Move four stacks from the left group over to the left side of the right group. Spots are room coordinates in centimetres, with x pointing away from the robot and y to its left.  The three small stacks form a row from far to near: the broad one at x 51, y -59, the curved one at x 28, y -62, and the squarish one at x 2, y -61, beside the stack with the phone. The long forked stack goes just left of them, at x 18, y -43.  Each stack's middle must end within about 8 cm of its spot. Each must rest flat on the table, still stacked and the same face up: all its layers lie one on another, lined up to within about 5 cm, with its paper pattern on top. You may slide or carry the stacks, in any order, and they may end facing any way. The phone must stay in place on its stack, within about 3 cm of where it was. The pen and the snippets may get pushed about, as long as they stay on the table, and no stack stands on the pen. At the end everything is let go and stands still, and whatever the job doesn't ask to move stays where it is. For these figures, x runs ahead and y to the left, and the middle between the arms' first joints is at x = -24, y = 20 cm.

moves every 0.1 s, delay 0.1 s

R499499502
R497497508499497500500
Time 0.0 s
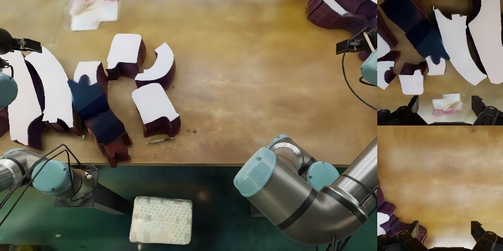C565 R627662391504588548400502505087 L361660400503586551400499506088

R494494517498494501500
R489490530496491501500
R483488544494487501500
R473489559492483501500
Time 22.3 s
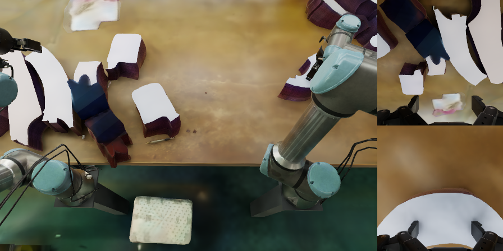C565 R641747429501600501433501426088 L361660400503586551400499506088

R526501495
R526502495
R524502496
R524502496
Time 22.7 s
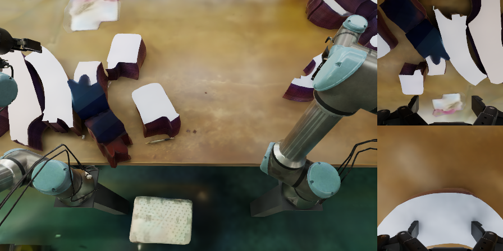C565 R647747428501600501432501427088 L361660400503586551400499506088

R524502496
R524502496499501500500
R525502496
R525502496
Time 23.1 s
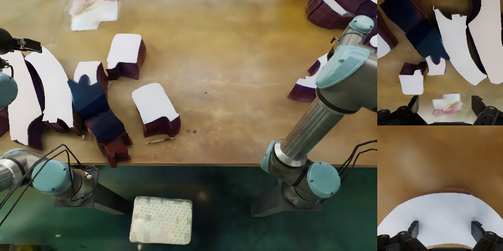C565 R653747428501600501432501427088 L361660400503586551400499506088

R525502495
R526501495
R524501495499501500500
R524501495
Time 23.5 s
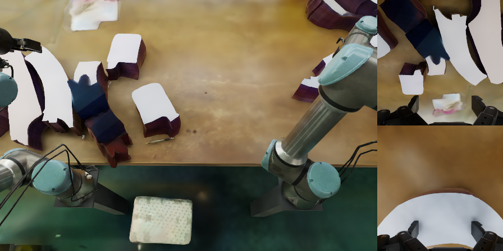C565 R659747427501600501431501427088 L361660400503586551400499506088

R524501496
R524502496
R525502496
R525502496500501500500
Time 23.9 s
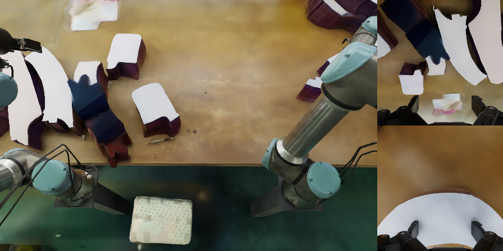C565 R664747426501600501431501428088 L361660400503586551400499506088

R526502496
R526502495
R524502496
R524501496
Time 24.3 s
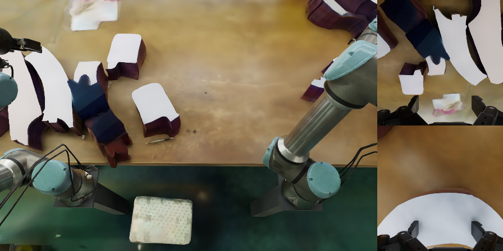C565 R670747425501600501431502428088 L361660400503586551400499506088

R524501496499501500500
R524501496
R525501496
R525502496
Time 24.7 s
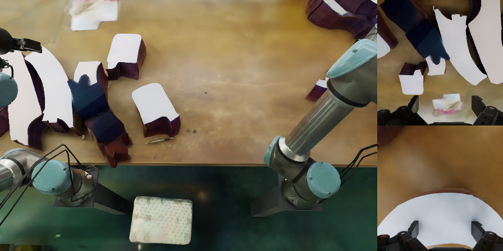C565 R676747425501600502430502428088 L361660400503586551400499506088

R526502496
R526502496499501500500
R524502495
R524502495
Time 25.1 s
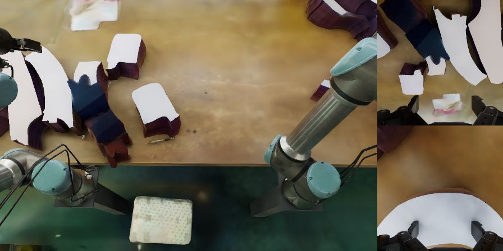C565 R682747424501600501430502429088 L361660400503586551400499506088

R524502495
R524502495
R525502495
R525501495499501500500
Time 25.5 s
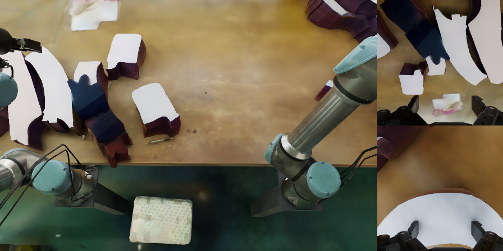C565 R687747423501600501430502429088 L361660400503586551400499506088

R526501495
R526501496
R524502496
R522502496
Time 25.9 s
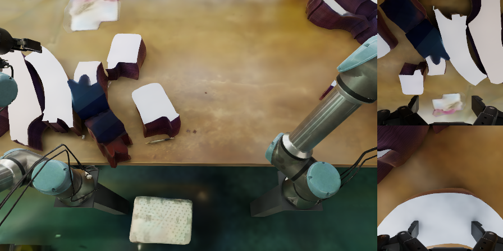C565 R693747423501600501429502429088 L361660400503586551400499506088

R520502496499501500500
R521502496
R522502496
R520502496
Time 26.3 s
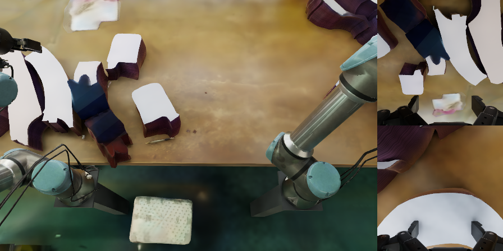C565 R698747422501600501429502430088 L361660400503586551400499506088

R517502496
R513502496
R509502497
R506496497
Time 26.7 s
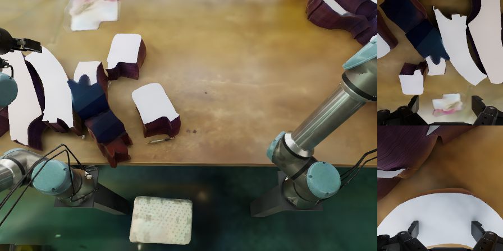C565 R702747422501600501429502430088 L361660400503586551400499506088

R503490497
R502466497
R501443498
R501446499
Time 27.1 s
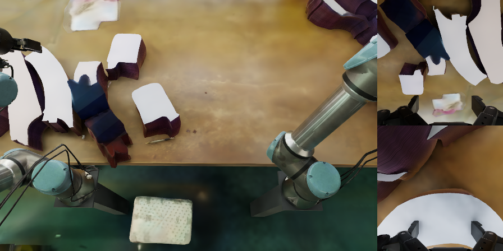C565 R703745421500600500428500430088 L361660400503586551400499506088

R501457500
R501474500
R501486500
R500500500
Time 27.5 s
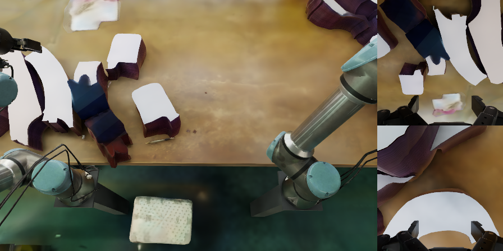C565 R703735421500600500428500430087 L361660400503586551400499506088

R500500500
hold
hold
hold
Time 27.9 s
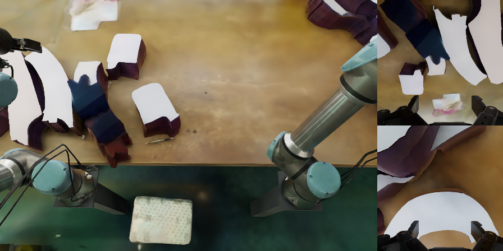C565 R703735421500600500428501430087 L361660400503586551400499506088

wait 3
L501500502
L504501507499497498500
L508503515497494496500
L514506526496490494500
L520509537494485491500
L526514547492481489500
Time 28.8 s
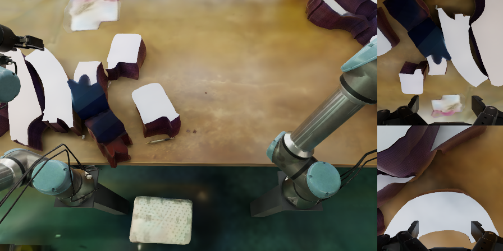C565 R703734421501600500428501430087 L363661403503587549400502502088

L532520557490477488500
L538527566489473486500
L543535573488469486500
L547544579487466485500
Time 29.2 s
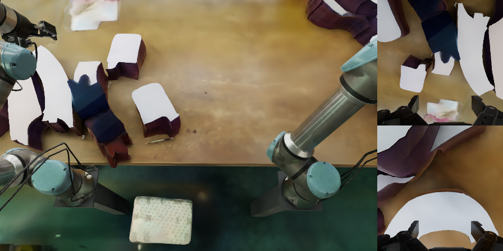C565 R703734421501600500428501430087 L370665416503591542402511483088

L550553582486463486500
L552563584485461486500
L553572584484459487500
L554581582484458488500
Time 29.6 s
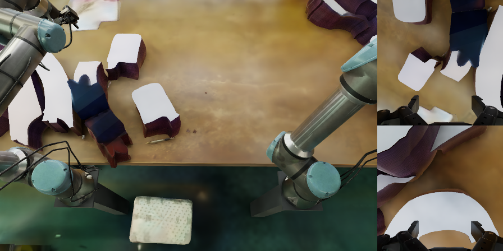C565 R703734421501600500428501430087 L382677435503595532414518453088

L553588579484458490500
L540570559488468493500
L539574555489469494500
L538577550489469495500
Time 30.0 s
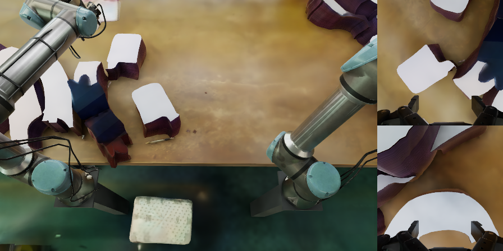C565 R703734421501600500428501430087 L395696453502598520435516425088

L539585550489467496500
L538590547488467497500
L536590542489468498500
L531585536490471499500
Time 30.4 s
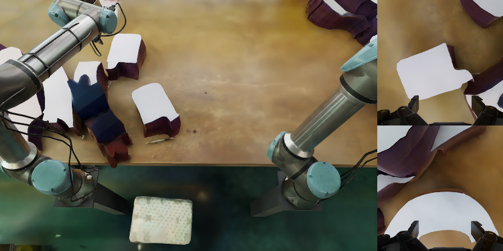C565 R703734421501600500428501430087 L404715464501599511458510410088

L527575529491475499500
L521562522493480499500
L516546515495485500500
L510530509497490500500
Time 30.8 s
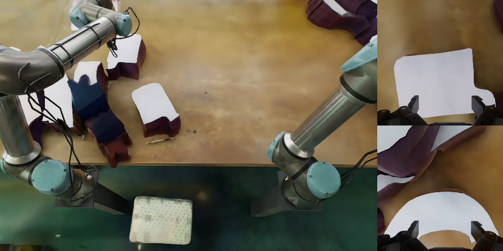C565 R703734421501600500428501430087 L411734471500600503479503402088

L506517505498494500500
L504509503499497500500
L502505502
L502502501
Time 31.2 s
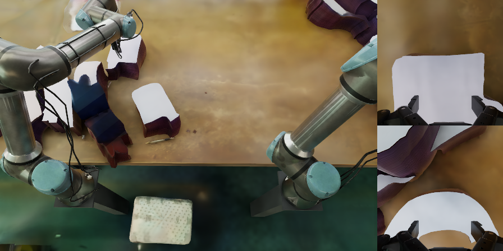C565 R703734421501600500428501430087 L413739473500600501485501401088

L501502501
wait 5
R497500503
R488500511500498501500
R472500523500496501500
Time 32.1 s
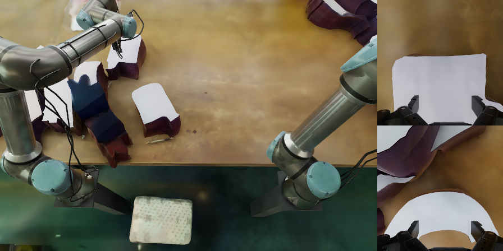C565 R703734421501600500428501430087 L413740473500600501485501401088

R453500538500492500500
R430501553500489500500
R407501565500486500500
R382501573500483500500
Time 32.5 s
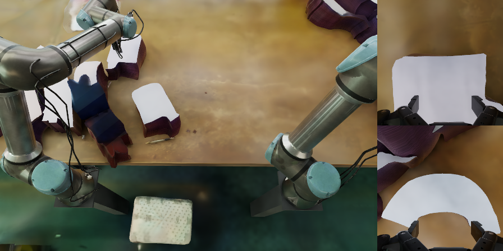C565 R693735429500600500432501426087 L413740473500600501485501401088

R403501558500486500500
R384501559500484500500
R364502558500482500500
R387501545500485500500
